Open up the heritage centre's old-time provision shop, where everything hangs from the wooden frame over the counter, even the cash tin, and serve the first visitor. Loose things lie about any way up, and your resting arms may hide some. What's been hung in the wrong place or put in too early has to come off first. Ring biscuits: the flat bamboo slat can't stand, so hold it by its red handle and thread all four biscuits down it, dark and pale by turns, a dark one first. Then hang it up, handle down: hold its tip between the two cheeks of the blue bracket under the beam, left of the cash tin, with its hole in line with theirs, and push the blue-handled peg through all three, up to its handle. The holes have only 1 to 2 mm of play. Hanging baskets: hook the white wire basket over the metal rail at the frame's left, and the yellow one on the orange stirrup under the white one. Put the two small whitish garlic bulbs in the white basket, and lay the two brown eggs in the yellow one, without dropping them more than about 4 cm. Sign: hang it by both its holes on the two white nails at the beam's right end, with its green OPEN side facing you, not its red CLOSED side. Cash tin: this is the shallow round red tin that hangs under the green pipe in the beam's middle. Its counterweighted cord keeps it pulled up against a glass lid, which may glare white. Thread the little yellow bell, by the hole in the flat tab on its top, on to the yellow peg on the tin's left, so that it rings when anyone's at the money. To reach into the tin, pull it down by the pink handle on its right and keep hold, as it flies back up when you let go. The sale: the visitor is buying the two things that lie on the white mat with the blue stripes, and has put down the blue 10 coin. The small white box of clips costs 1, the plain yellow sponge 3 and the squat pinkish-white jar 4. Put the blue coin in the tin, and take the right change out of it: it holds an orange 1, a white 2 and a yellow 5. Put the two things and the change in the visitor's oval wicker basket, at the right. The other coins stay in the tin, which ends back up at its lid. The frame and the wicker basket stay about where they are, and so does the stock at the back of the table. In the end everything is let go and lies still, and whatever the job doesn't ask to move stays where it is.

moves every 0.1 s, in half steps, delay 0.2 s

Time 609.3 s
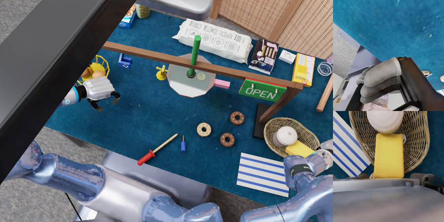C569 R644740293486599501584512553076e589638249 L450733342517589457584509553043e397629333

R498518501
R497520499
R501510497
R501508497
R499512498
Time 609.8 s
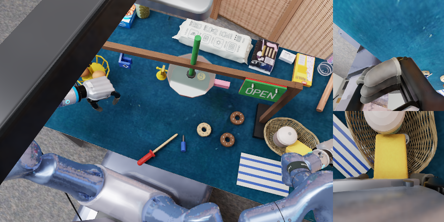C569 R643744293483599500585514551076e589641251 L450733342517589457584509553043e397629333

R497514499
R500512500
R500508500
R500504500502500499460
R503500501502500499460
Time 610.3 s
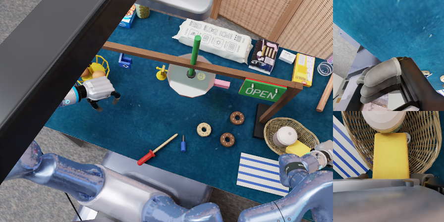C569 R642747293484599500585514551076e590644251 L450733342517589457584509553043e397629333

R500500500500500500460
R501498502500500500460
R501498502500500500460
R501498502500500500460
hold
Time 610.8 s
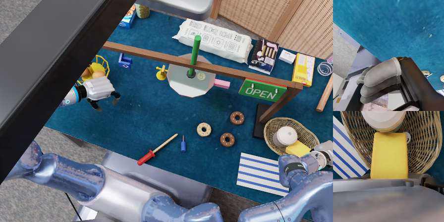C569 R642748293484599500585514551058e590645251 L450733342517589457584509553043e397629333

hold
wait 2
R504498505501492496490
R508498510502484493490
R506500506500486494490
R505500507500486494490
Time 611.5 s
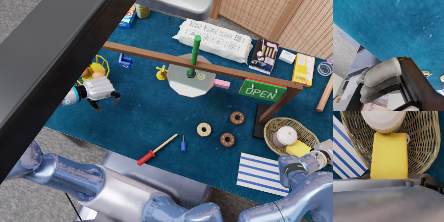C569 R643747294485599500584513553058e590645251 L450733342517589457584509553043e397629333

R506500511499482492490
R507500508500486494490
R505500509500484494490
R506500511502480493490
R505502509502484495490
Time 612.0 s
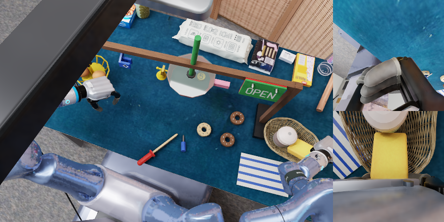C569 R645747296492600498576507565058e591647247 L450733342517589457584509553043e397629333

R505504507502484495490
R504504511504480494490
R503504508502482495490
R503504509504482494490
R502504512506478494490
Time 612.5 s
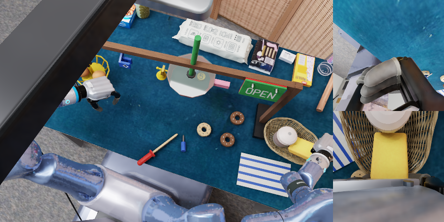C569 R647747298497600500566502575058e592650243 L450733342517589457584509553043e397629333

R502504506502482495490
R496504506499490498490
R493504509499494498490
R491506510
R489504510
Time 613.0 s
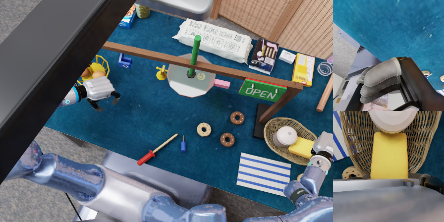C569 R647747300502600502554497584058e592654239 L450733342517589457584509553043e397629333

R489504510500496500490
R488504509
R491504505
R494504502
R496504501
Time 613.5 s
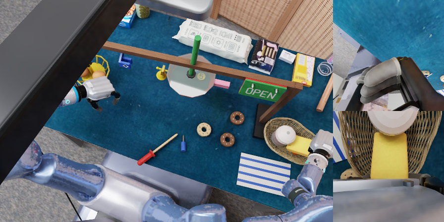C569 R646748302503600502552497585058e592655239 L450733342517589457584509553043e397629333

R496504499
R496504499
R496502499
R496502499
R496504499
R498502501
R498502501
R496502499
R496502499
R497502499
R497502499
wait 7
R500502500500500500528
R500502500500500500528
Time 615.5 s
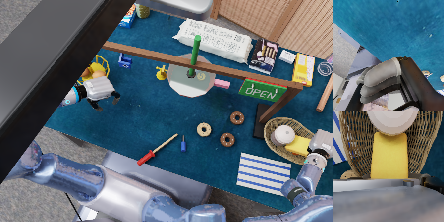C569 R645748303502600502552497586058e592655240 L450733342517589457584509553043e397629333

R500502500500500500522
R502500499500500500506
hold
hold
hold
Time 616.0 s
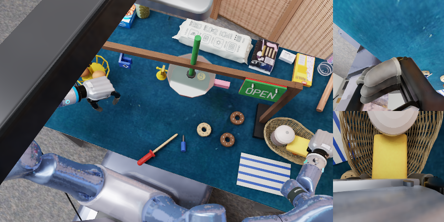C569 R645748303502600502551497586072e592654239 L450733342517589457584509553043e397629333

R502466499
R500434500
R496420499505502496500
R484426497508504499500
R460460485519508499500
R446486475526512497500
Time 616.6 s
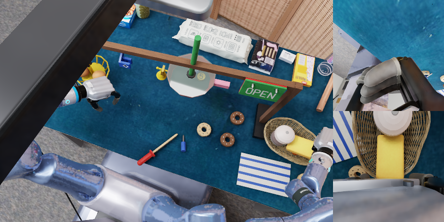C569 R644737302503600503552496585072e592646237 L450733342517589457584509553043e397629333

R448506474521512499500
R453500481525512497500
R445502477529514498500
R452508479521510499500
R459518494523510498500
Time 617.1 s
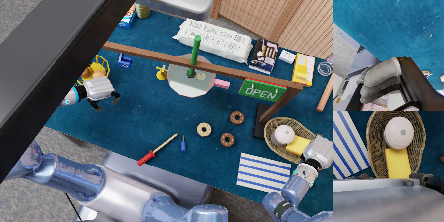C569 R633733297506598521559480578072e592649231 L450733342517589457584509553043e397629333

R456532501526512497500
R456538501521510499500
R472528504516508498460
R481526505514508497460
R483524506512506498481
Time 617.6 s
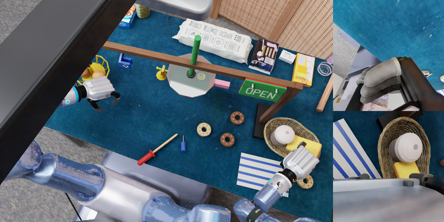C569 R620741294510591540566464566065e589672228 L450733342517589457584509553043e397629333

R487518505510504498500
R491514503508504499500
R491512503506504500500
R493510505506504500500
R495510504506502500500
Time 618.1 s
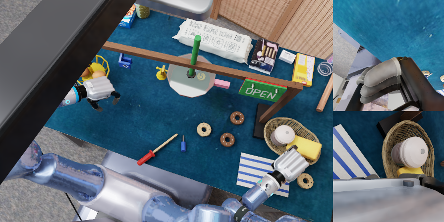C569 R616747295512587548568458560036e584684228 L450733342517589457584509553043e397629333

R492510503504502499500
R492510503504502499500
R496504501
hold
hold
